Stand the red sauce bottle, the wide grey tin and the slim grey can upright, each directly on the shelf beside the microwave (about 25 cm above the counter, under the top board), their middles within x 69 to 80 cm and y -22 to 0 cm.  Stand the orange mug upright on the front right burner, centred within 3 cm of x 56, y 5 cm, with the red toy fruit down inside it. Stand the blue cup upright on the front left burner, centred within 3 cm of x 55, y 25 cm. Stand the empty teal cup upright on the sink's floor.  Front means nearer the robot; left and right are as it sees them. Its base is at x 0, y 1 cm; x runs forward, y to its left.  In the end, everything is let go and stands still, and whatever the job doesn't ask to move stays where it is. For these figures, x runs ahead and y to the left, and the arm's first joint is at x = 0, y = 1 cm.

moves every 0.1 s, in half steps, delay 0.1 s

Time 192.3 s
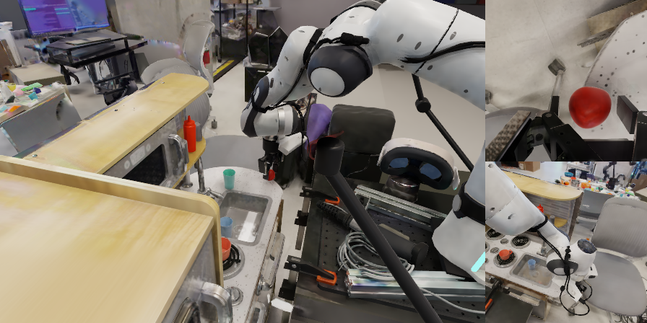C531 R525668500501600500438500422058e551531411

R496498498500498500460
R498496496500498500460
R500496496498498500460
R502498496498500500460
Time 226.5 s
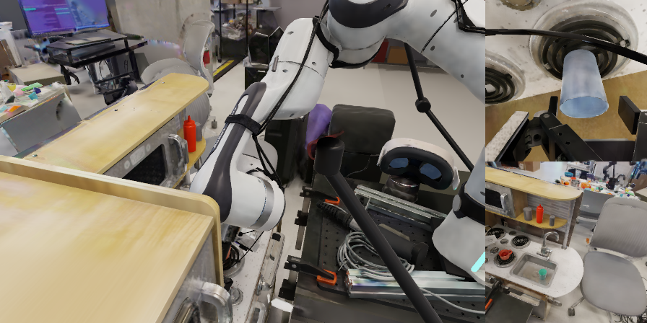C531 R467653349465582455579500438066e552518407

hold
R506486504
R514472508
R522434516
R526400524
R530386536500500500522
R534382546500500498522
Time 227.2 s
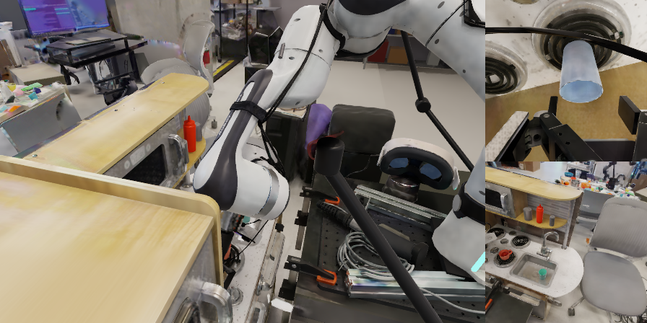C531 R468645351464581455578500438067e555512409

R544398566502500496519
R551414580502502496509
R546438570e568424506
R538456554e554448508
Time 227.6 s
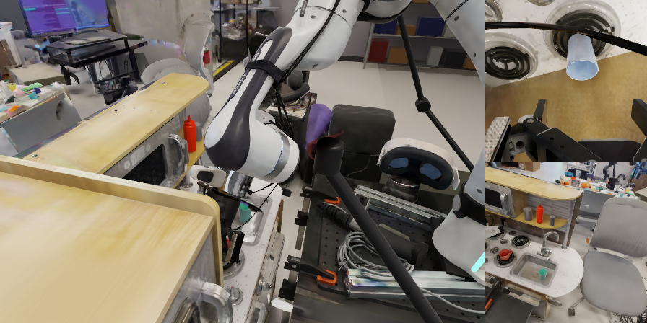C531 R473631360464582455579500438088e564497409

R522476528
R510486508
R498492496
R492492492
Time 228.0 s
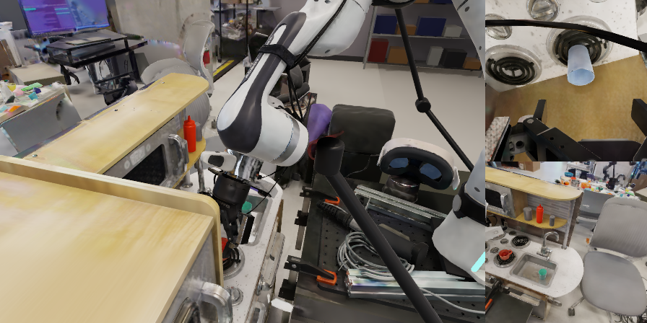C531 R478628366465582455578499437088e570492410

R490490496
R490490498
R490492500
R492494502
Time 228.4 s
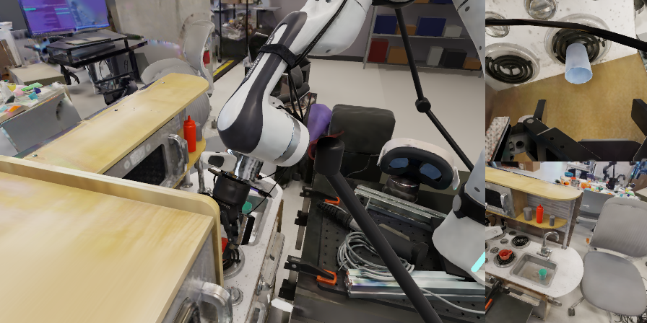C531 R478628365465582455578499438088e570491410

R492496502
R494500502
R496500502
R496500500
R496500500
R496500500
hold
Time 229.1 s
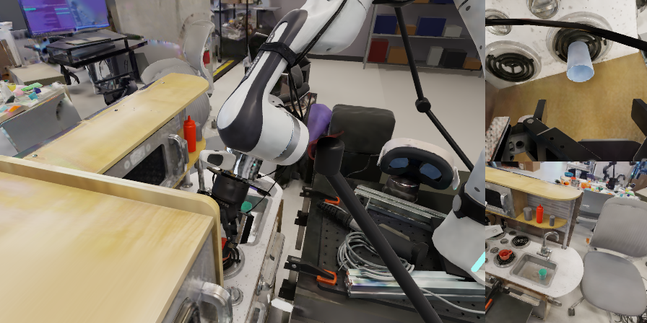C531 R477627366465582455578500438088e570491410

hold
hold
hold
hold
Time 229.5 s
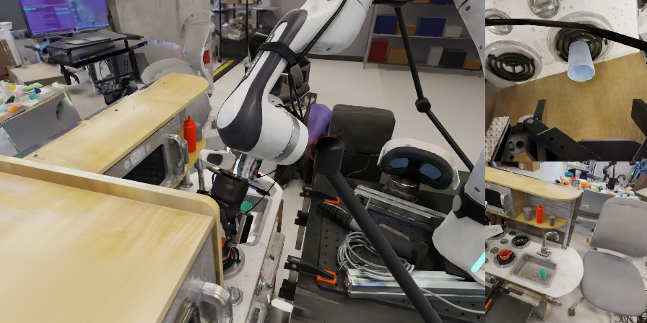C531 R477627366465582455578500438088e570491410

hold
hold
hold
hold
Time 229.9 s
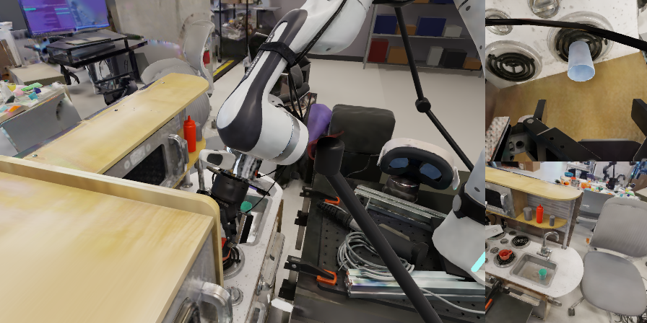C531 R477627366465582455578500438088e570491410

hold
hold
hold
hold
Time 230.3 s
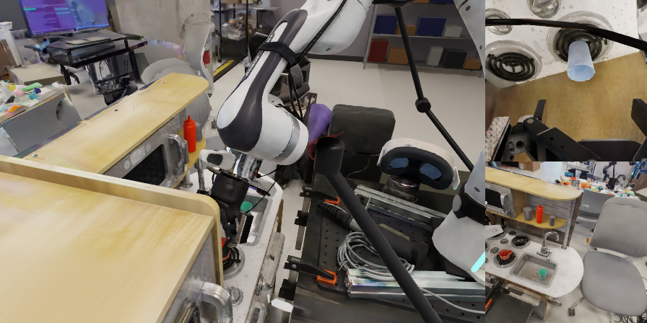C531 R477627366465582455578500438088e570491410

done
